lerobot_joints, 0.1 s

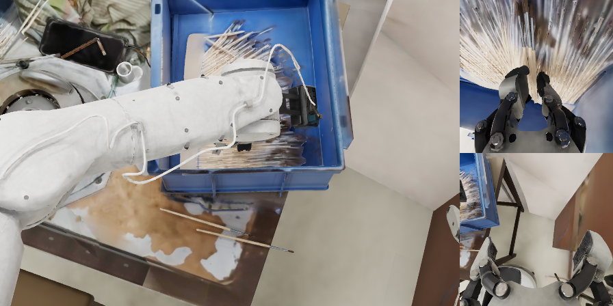R joints -68 -40 80 -134 -50 31 76, 455 -249 290, 79 11 -60, 14 -99 1, 120. L joints -1 -78 21 -57 15 -14 -60, 549 129 70, 22 10 -97, -89 -40 -24, 10. Camera 179 22 1008, 32 11 -94, 33 -95 0
{"right_j1.pos": -67.6, "right_j2.pos": -40.4, "right_j3.pos": 80.1, "right_j4.pos": -134.3, "right_j5.pos": -49.8, "right_j6.pos": 30.9, "right_j7.pos": 75.9, "right_grip.pos": 100, "left_j1.pos": -1.0, "left_j2.pos": -77.9, "left_j3.pos": 21.4, "left_j4.pos": -56.9, "left_j5.pos": 14.9, "left_j6.pos": -13.8, "left_j7.pos": -59.9, "left_grip.pos": 8}

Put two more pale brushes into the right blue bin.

{"right_j1.pos": -67.6, "right_j2.pos": -40.4, "right_j3.pos": 80.1, "right_j4.pos": -134.3, "right_j5.pos": -49.8, "right_j6.pos": 30.9, "right_j7.pos": 75.9, "right_grip.pos": 100, "left_j1.pos": -2.3, "left_j2.pos": -76.7, "left_j3.pos": 21.1, "left_j4.pos": -59.4, "left_j5.pos": 14.3, "left_j6.pos": -13.2, "left_j7.pos": -61.2, "left_grip.pos": 17}
